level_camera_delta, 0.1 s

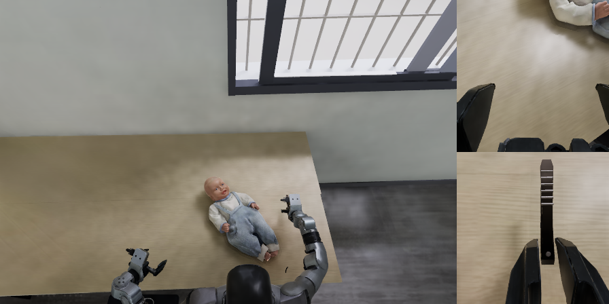R 269 1161 483, -5 79 61, 100 1 7, 14. L -290 1044 247, 43 58 69, 87 -7 -48, 81. Camera 1227, -1 82 57, 100 1 0

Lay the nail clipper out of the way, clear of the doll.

R496509504502498499486 L500500500
